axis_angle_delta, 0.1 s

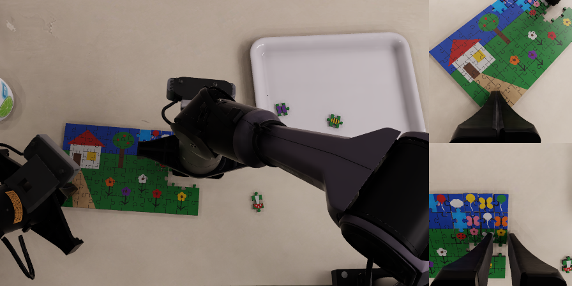R 194 -44 17, 0 -1 -100, -4 -100 1, 18. L 150 136 15, 33 -41 -85, -74 -67 3, 0. Camera -6 4 836, 28 -9 -96, 2 -100 9

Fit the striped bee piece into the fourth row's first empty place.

right position: 0.1 -0.1 1.6; gripper: 1.9
left position: -0.4 0.4 -0.4; rotation: 0.74 0.66 -0.07 1.5
